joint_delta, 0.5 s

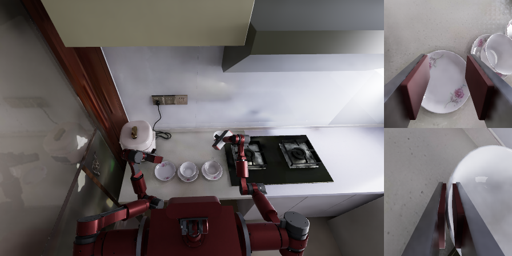R joints 147 -91 -88 -63 13 85 -48, 710 -223 88, 56 25 -79, 68 -68 27, 5. L joints -120 -116 101 -122 -4 126 3, 518 198 169, 38 -48 -79, -48 -83 27, 34. Camera -119 19 1201, 66 -4 -75, -5 -100 1

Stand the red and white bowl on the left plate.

R525498502486498535507495 L500500500500500500500501
